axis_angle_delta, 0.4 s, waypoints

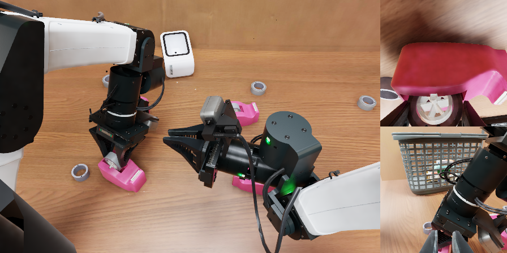R 246 7 179, 32 95 -1, 95 -32 -1, 12. L 282 135 60, -38 23 -90, -52 -86 0, 41. Camera -22 -31 545, 63 1 -78, 2 -100 0

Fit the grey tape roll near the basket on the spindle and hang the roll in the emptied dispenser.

right position: 0.0 0.0 0.0; rotation: -0.22 -0.96 0.15 0.2; gripper: 1.2
left position: 0.0 0.0 -0.3; rotation: 0.25 -0.49 -0.84 0.2; gripper: 3.5
